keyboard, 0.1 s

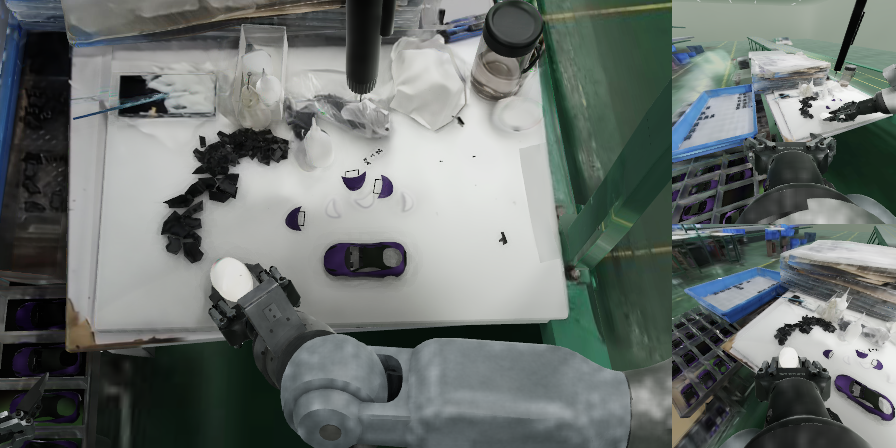R -124 960 264, -41 72 56, 81 0 59, 45. L -342 852 149, 21 59 78, 97 0 -26, 102. Camera 991, 0 94 33, 100 0 0

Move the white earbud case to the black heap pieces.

R> a13 f1 s4 q1 x7
